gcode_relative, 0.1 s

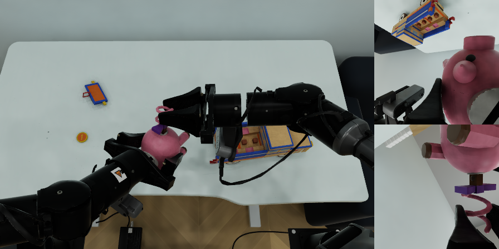R 220 34 401, 5 99 -14, -89 11 45, 32. L 181 53 315, 59 -50 -64, 55 82 -13, 76. Camera -3 6 854, 40 -1 -92, 0 -100 1

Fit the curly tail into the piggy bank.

T1 G91 G1 X-0.4 Y0.0 Z-2.0 A-0.2 B0.3 C0.6 S0.0
T2 G91 G1 X0.9 Y-0.9 Z3.4 A-0.5 B-0.4 C-0.3 S34.3
